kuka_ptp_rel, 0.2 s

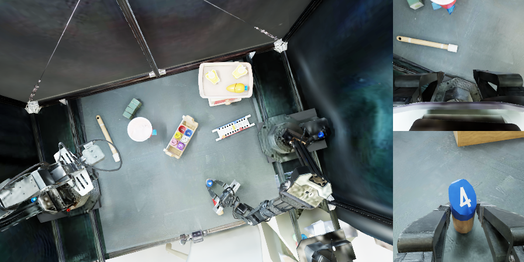R joints 47 27 30 -69 74 149, -108 -107 45, 71 56 -41, 61 -79 -3, 25. L joints 19 -32 27 1 89 -5, 74 279 253, 4 -9 -100, -92 -39 0, 45. Camera 41 -83 1002, 9 -3 -100, -25 -97 0

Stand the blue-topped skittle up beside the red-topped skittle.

R: PTP_REL {A1 0.21, A2 0.03, A3 -0.16, A4 -0.26, A5 0.11, A6 0.07}
R: GRIP(0.4)
L: GRIP(45.8)
